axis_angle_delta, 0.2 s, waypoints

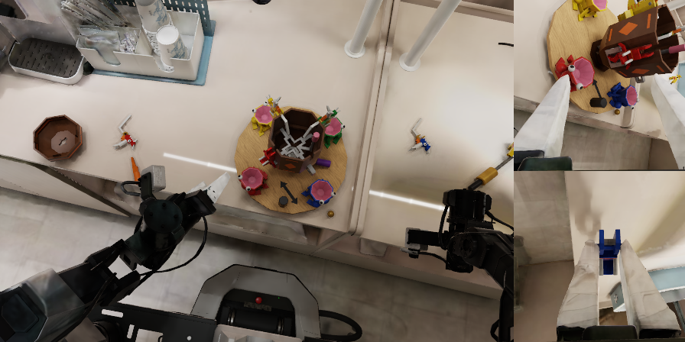R 328 -398 57, 17 -41 -90, 99 5 16, 15. L 336 143 192, 80 -35 -50, 16 -66 73, 69. Camera 164 24 935, 27 5 -96, 17 -99 0

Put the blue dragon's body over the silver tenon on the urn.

right position: 2.4 6.9 3.4; rotation: 0.85 -0.44 -0.30 16.4; gripper: 0.0
left position: -0.1 -7.3 -2.1; rotation: -0.96 0.19 0.23 17.7; gripper: 7.0
